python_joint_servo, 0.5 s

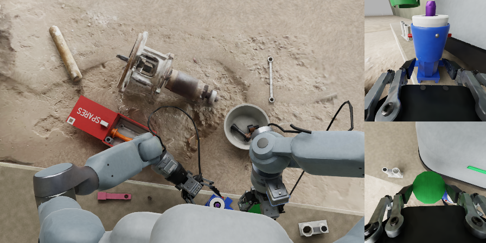R joints 20 50 -100 118 -18 31 -61, 125 -174 326, -46 -11 -88, -33 94 6, 80. L joints 45 -66 41 -55 -11 -40 60, 129 -60 169, -48 -82 -33, -86 51 -1, 67. Camera 100 44 1551, 21 3 -98, 14 -99 0
right.servo_j([0.349, 0.871, -1.745, 2.063, -0.311, 0.546, -1.072])
right.gripper.move(0.080)
left.servo_j([0.788, -1.146, 0.713, -0.960, -0.196, -0.699, 1.042])
left.gripper.move(0.067)

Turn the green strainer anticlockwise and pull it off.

right.servo_j([0.145, 0.697, -1.813, 1.808, -0.563, 0.538, -0.801])
right.gripper.move(0.039)
left.servo_j([0.623, -1.061, 0.701, -1.188, -0.083, -0.551, 1.190])
left.gripper.move(0.068)
